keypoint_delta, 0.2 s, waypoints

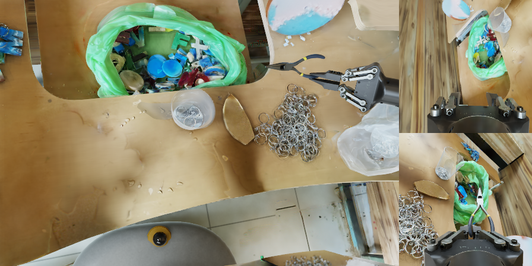R 404 620 305, -80 51 33, -13 -67 73, 7. L -129 473 174, 38 60 71, -3 77 -63, 48. Camera 720, 25 93 26, 97 -26 0

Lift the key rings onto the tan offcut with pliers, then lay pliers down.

R490496500496493502498502490 L509503503503494505508499496
